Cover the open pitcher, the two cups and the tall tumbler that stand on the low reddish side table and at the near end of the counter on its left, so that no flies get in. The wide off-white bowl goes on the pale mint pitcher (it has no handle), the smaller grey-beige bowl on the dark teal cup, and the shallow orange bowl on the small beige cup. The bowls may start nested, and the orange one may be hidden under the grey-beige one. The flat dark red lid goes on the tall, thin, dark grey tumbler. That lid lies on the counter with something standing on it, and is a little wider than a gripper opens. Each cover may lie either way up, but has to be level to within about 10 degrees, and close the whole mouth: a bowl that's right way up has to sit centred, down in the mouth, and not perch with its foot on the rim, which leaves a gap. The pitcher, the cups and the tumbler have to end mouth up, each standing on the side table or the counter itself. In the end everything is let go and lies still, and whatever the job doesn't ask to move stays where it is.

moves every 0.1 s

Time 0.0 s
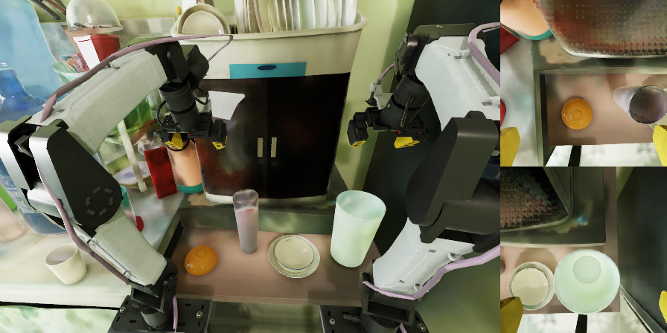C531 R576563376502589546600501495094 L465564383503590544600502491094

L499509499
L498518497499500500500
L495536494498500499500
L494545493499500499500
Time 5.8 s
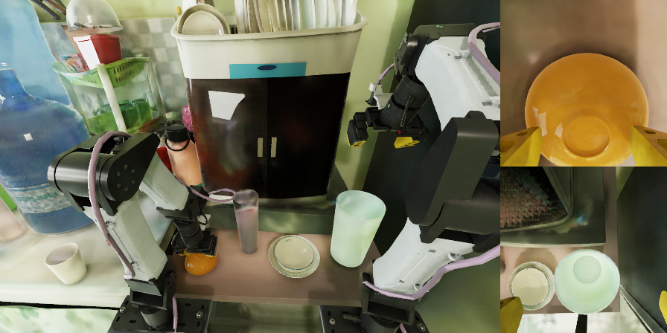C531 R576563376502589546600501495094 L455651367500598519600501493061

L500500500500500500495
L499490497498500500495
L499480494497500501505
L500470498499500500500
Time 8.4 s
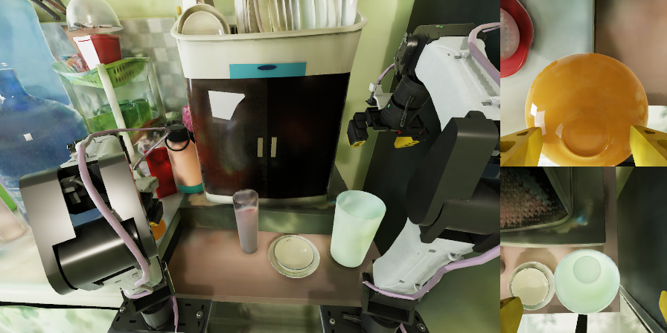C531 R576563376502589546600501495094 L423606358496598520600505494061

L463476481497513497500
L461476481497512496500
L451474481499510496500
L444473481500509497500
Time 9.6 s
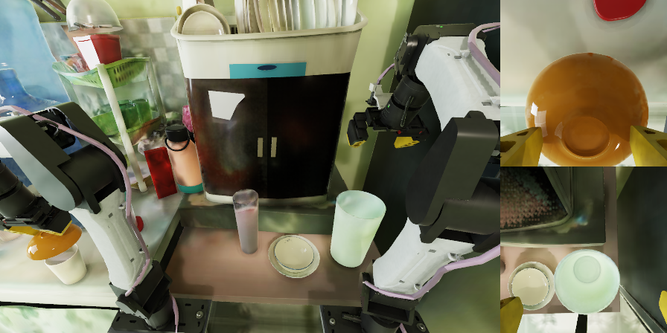C531 R576563376502589546600501495094 L380597342500599515600501495061

L496520504503503499500
L500515503503503498500
L500507504503502499500
L501507503503502498500
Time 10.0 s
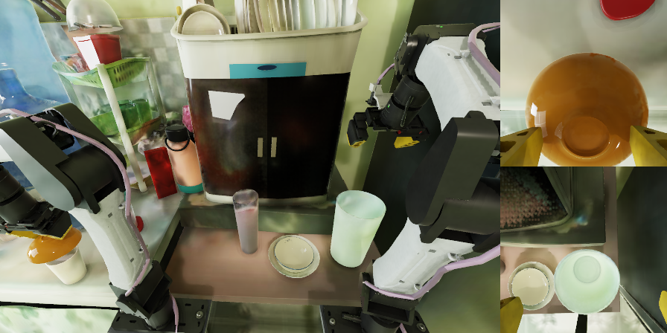C531 R576563376502589546600501495094 L378600342498599516600503494061

L503507503502502497500
L504507502502502497500
L504507502502502497500
L503505501501501497500
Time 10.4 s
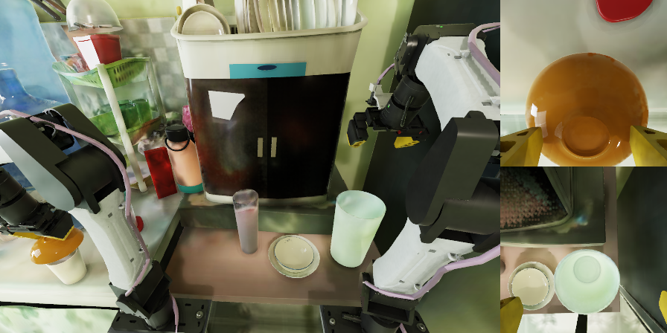C531 R576563376502589546600501495094 L379601343500598517600502493061

L501503501
hold
hold
hold
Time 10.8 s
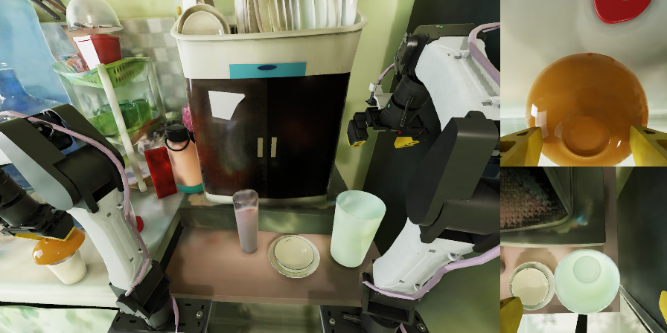C531 R576563376502589546600501495094 L379602343501598518600500492061

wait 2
L498508497
L496517494
L496525494
L496528496500501501500
L495523500
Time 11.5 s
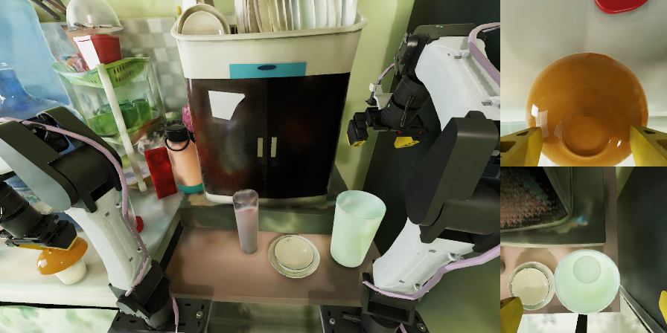C531 R576563376502589546600501495094 L380609341503598517600498493061

L494517501500501504500
L494510501500500503500
L495505501
L496505501
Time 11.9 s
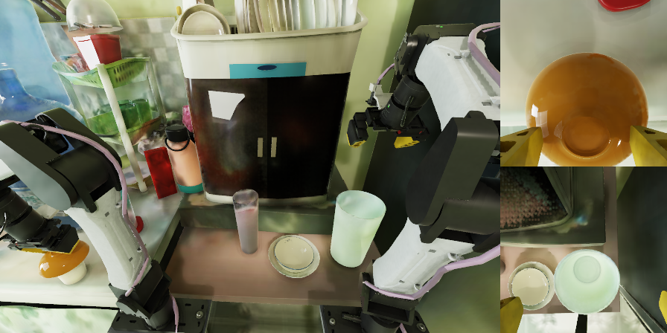C531 R576563376502589546600501495094 L379612341503598517600499492061

L496505501
L496505501
L496505500
L497505500
L497505500
L497505500
L497504500
L497505500
L497505500
L497505500
L497504500500500502534
L497505500500500502534
L498503500500500501520
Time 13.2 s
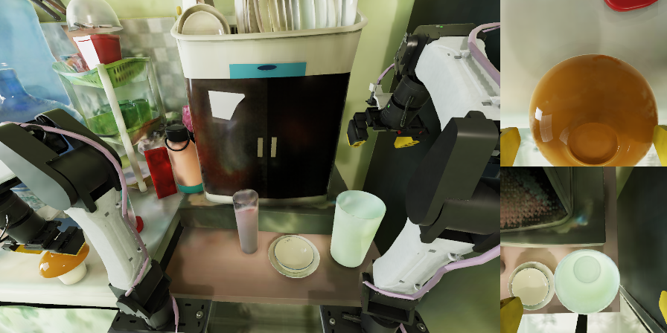C531 R576563376502589546600501495094 L378613342501598518600501492093

hold
L501498499
L502498499
L502498499
L502498499
L502498499
L501498499
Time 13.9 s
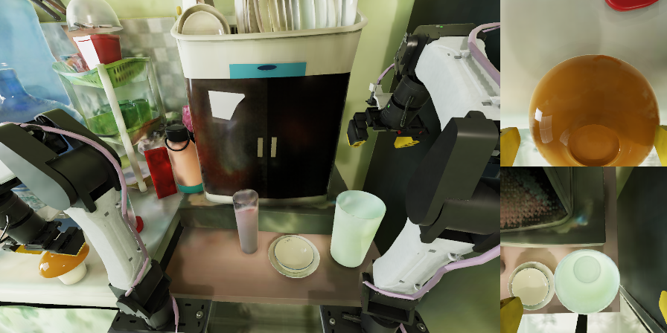C531 R576563376502589546600501495094 L378613342501598518600501492093

L500498499
L499498500
L499498500
L498498500
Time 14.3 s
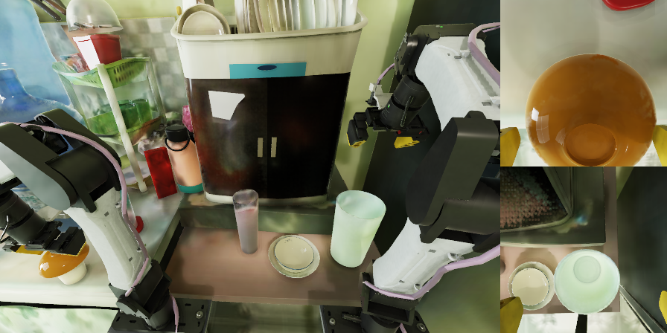C531 R576563376502589546600501495094 L379613342502598518600500492093

L498498500
L498498500
hold
hold
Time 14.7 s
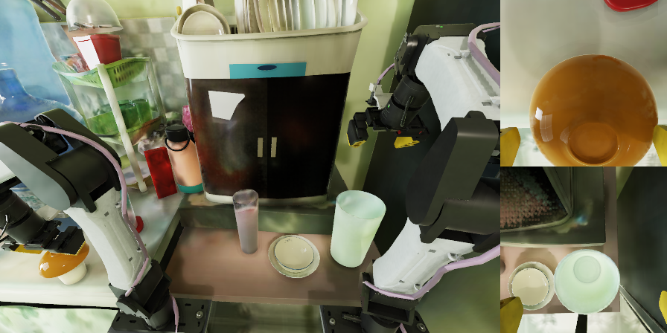C531 R576563376502589546600501495094 L378613342501598518600500492093

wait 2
L503489499499500499500
L505478498499500498500
L510461506500499498500
L515451514500498497500
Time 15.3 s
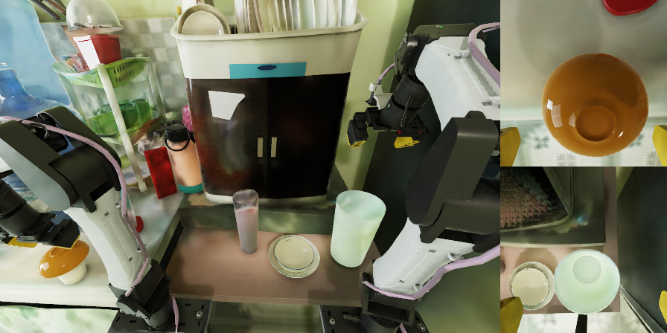C531 R576563376502589546600501495094 L377605342501598518600501492093

L519454521501497498500
L520461526502496499500
L524467529502495498500
L524468532502494497500
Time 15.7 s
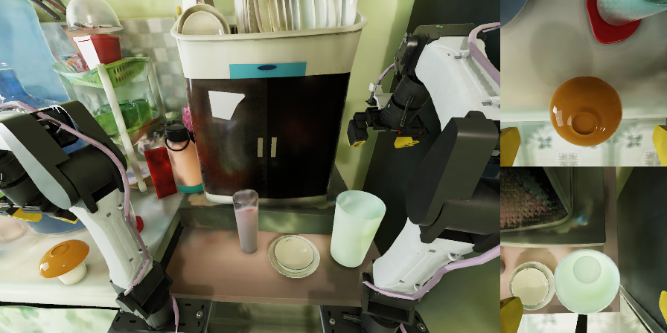C531 R576563376502589546600501495094 L381592351499598519600502491093

L524470535503495497500
L523473534503495497500
L523481532503495497500
L521487531503495497500
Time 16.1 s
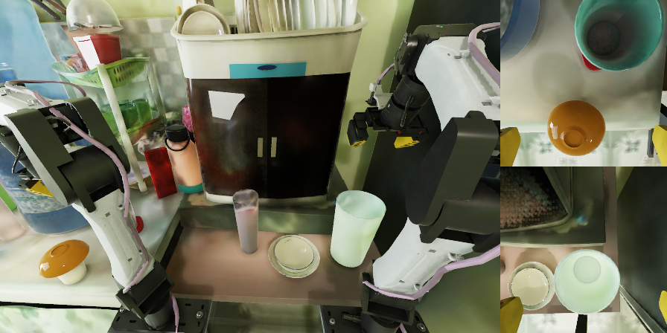C531 R576563376502589546600501495094 L388584362499598521600503491093

L519495532503495497500
L517500533503495497500
L513508534504497499500
L508516535504498500500
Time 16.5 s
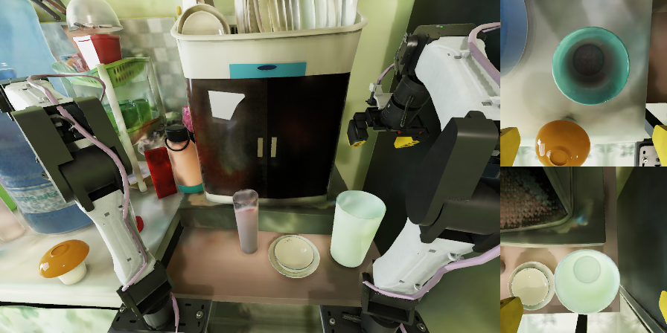C531 R576563376502589546600501495094 L394583371500597522600502491093

L504525526503497500500
L502531517501497499500
L499524510501497499500
L497513508502497500500
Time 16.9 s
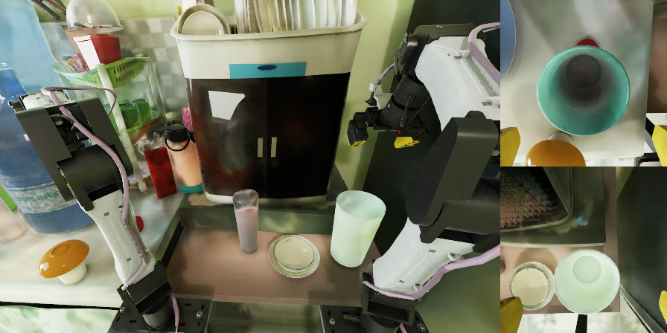C531 R576563376502589546600501495094 L396590375502597522600500491093

L497506507502498501500
L499505506
L500506504
L500506504
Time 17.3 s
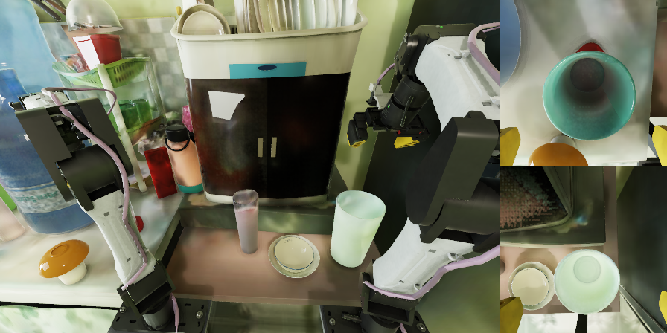C531 R576563376502589546600501495094 L395590375500597523600502492093

L500505503
L500503503
L500502502
hold
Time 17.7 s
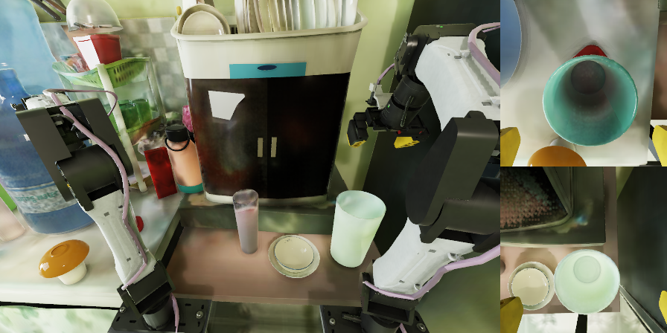C531 R576563376502589546600501495094 L395591376500597524600502493093

hold
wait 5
L502507502
L503514505501501500500
L502524509
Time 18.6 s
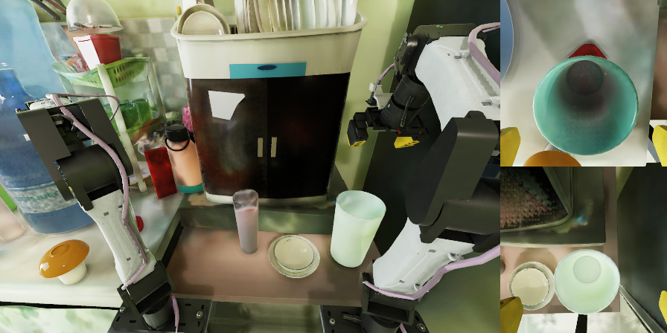C531 R576563376502589546600501495094 L396595376502597522600500492093

L499527513503500502500
L497523513503499502500
L496519511503499502500
L495509509503499502500
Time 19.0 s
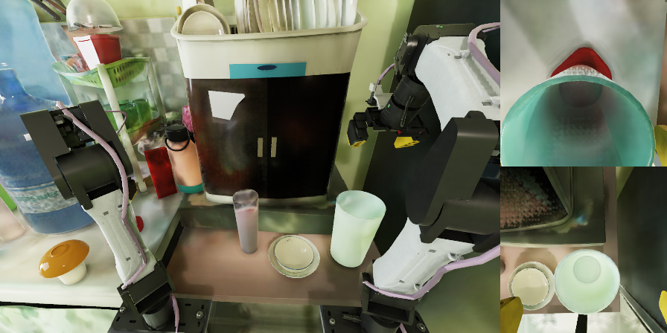C531 R576563376502589546600501495094 L397603378503597522600499492093

L496503506503499502500
L497499505502500502495
L498498503502500501495
L499498502501500501492
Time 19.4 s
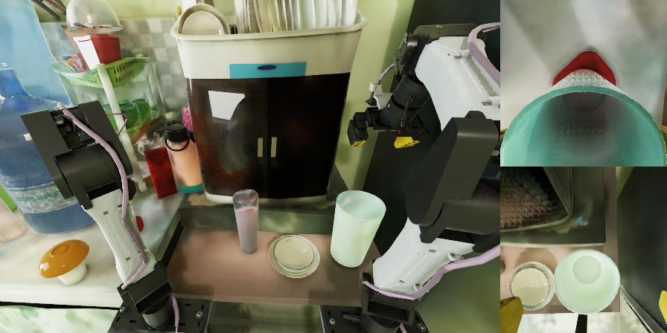C531 R576563376502589546600501495094 L396604379501597523600501492088

L499498501501500501492
L499498501501500500492
L500498501501500500492
L500498500500500500492
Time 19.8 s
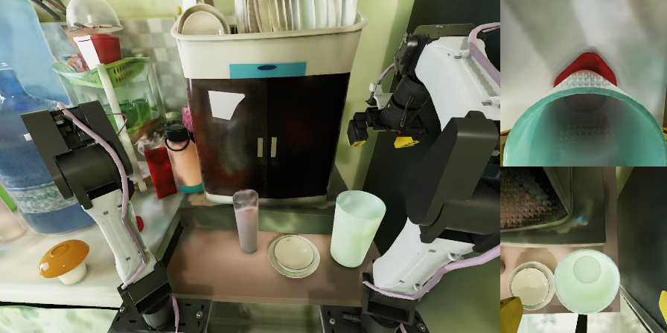C531 R576563376502589546600501495094 L396604380501597524600501492081

L500498500500500500495
L500498500500500500495
L500488500500500500506
L500477500
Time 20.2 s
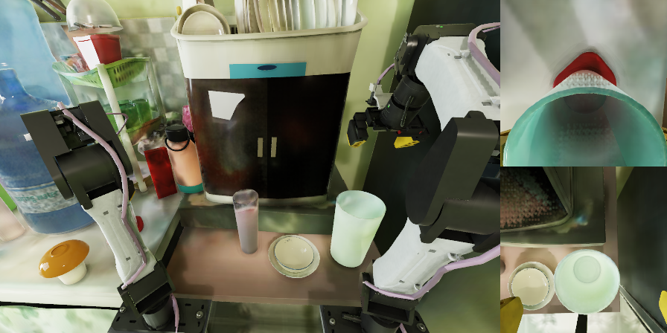C531 R576563376502589546600501495094 L396603380501597524600501492081

L499468501
L499466501
L502479498
L503491497
